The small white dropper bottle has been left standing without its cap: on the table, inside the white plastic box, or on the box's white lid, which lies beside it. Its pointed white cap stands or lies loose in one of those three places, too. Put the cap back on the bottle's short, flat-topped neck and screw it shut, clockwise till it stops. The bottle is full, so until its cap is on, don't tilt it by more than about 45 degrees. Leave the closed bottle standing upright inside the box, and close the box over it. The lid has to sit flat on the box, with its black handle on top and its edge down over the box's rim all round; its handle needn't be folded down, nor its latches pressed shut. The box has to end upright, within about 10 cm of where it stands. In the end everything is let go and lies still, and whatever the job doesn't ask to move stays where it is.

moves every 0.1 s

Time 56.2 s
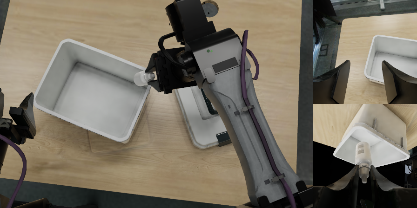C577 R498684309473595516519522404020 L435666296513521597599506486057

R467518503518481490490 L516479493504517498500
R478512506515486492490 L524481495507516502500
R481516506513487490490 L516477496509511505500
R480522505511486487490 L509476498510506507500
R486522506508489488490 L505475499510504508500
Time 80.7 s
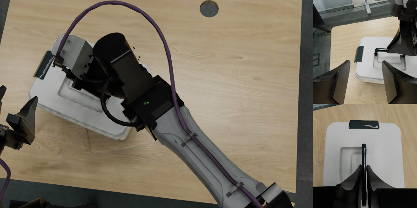C577 R460687310422552536539495592007 L440661295528517595595507471057

R503503497497498498494
R502501497497498498494
R502499497497498498494
R502499497497498498524
R502500496497498498524
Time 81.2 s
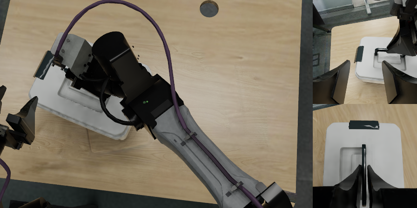C577 R460686310423552536539496592019 L440661295528517595595507471057

R502500496497498498520
R503503495497498498500
R504504495496498498500
R504505495496498498500
R503504496497499498500
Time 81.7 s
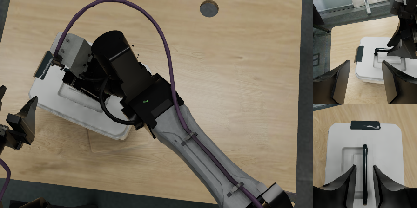C577 R460686310422553534538497592028 L440661295528517595595507471057

R503487498498499498512
R502470500499500499512
R502456501500500500508
R503453499
R505475497498500498500
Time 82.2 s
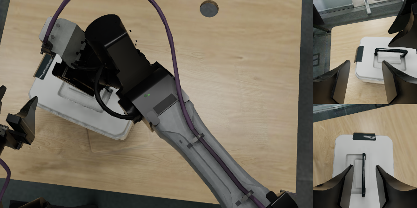C577 R459669310421550535538495593039 L440661295528517595595507471057

R506496497496500496500
R506513497495500495500
R505514498496500496500
R503508500
R502503501
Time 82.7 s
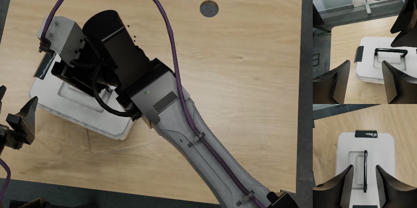C577 R460670309423554532537498593039 L440661295528517595595507471057

R502502501
R502502501
R501502500
R500502499
R500502499
R500502499
R500502499
hold
R500502499
hold
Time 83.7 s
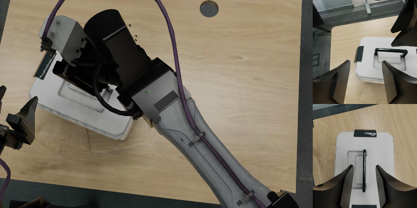C577 R461670310423555533537498593039 L440661295528517595595507471057

hold
hold
hold
hold
hold
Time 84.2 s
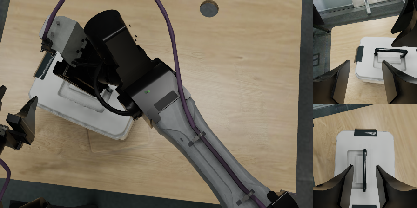C577 R461671310423555532537498593039 L440661295528517595595507471057

hold
hold
hold
hold
hold
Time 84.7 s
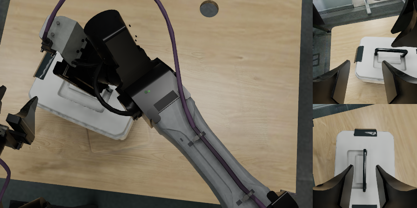C577 R461671310423555532537498593039 L440661295528517595595507471057

hold
hold
hold
hold
hold
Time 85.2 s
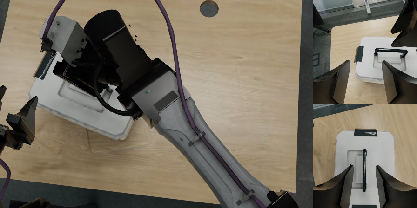C577 R461671310423555532537498593039 L440661295528517595595507471057

done
